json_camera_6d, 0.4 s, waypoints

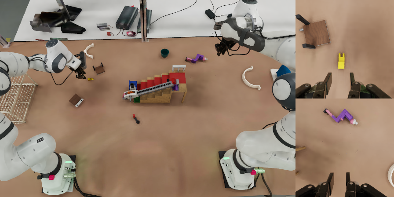R 448 -278 1170, -2 46 89, 93 -31 18, 27. L -451 -164 1354, 21 40 89, 21 87 -44, 38. Camera 1206, -1 -44 -90
{"right": {"position": [0.448, -0.278, 1.170], "rotation": [-0.358, -0.832, 0.424, 0.934, -0.309, 0.182], "gripper": 0.027}, "left": {"position": [-0.451, -0.164, 1.354], "rotation": [0.955, -0.282, -0.092, 0.215, 0.871, -0.443], "gripper": 0.038}}

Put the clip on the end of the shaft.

{"right": {"position": [0.459, -0.300, 1.170], "rotation": [-0.362, -0.836, 0.411, 0.932, -0.328, 0.153], "gripper": 0.026}, "left": {"position": [-0.453, -0.166, 1.353], "rotation": [0.961, -0.260, -0.093, 0.197, 0.882, -0.429], "gripper": 0.038}}
